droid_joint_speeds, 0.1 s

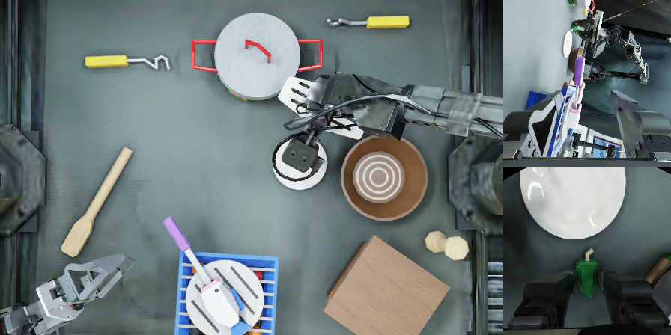R joints -20 13 26 1 50 -81, 123 -131 14, 0 0 -100, 47 88 0, 27. L joints -70 9 52 80 85 -72, -126 192 138, 43 -89 -14, 22 -5 97, 63. Camera -2 -3 844, 3 -1 -100, 0 -100 1

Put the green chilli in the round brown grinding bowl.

[0.00, -0.06, -0.05, 0.00, 0.08, 0.00, 1.00, -0.36, -0.49, -0.09, -0.50, 0.03, -0.03, 0.00]
